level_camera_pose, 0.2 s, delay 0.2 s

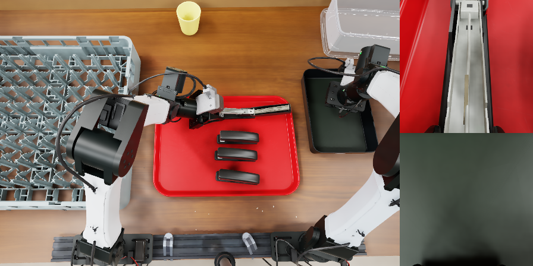R 410 768 346, 7 97 23, 96 0 -26, 39. L 59 769 308, 87 49 3, 4 0 -100, 29. Camera 785, 0 95 31, 100 0 0
R602692337507597523596500474039 L515692327587549503504500400029

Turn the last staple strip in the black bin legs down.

R602689335511587548597501476034 L515693326588548502503499400000
